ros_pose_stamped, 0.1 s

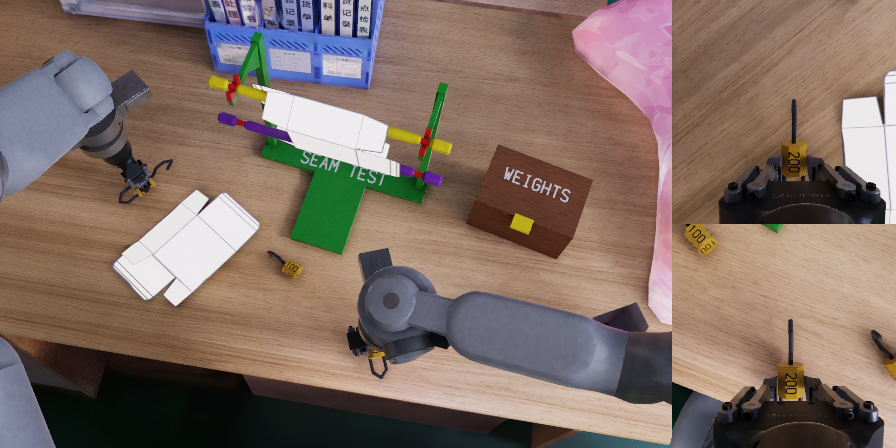R 370 -5 27, 7 5 -100, 41 -91 -1, 27. L 558 428 31, 7 -5 -100, -58 -81 0, 27. Camera 92 -6 1163, 38 8 -92, 21 -98 0
right_pose: {position: {x: 0.3703, y: -0.0054, z: 0.0267}, orientation: {x: -0.976, y: -0.212, z: -0.040, w: 0.016}}
right_gripper: {position: 0.0269}
left_pose: {position: {x: 0.5584, y: 0.4283, z: 0.0309}, orientation: {x: 0.952, y: -0.305, z: 0.039, w: 0.012}}
left_gripper: {position: 0.0270}

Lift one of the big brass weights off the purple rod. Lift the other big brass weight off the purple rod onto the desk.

right_pose: {position: {x: 0.3735, y: -0.0069, z: 0.0240}, orientation: {x: -0.976, y: -0.213, z: -0.044, w: 0.011}}
right_gripper: {position: 0.0000}
left_pose: {position: {x: 0.5589, y: 0.4291, z: 0.0272}, orientation: {x: 0.951, y: -0.305, z: 0.039, w: 0.011}}
left_gripper: {position: 0.0000}
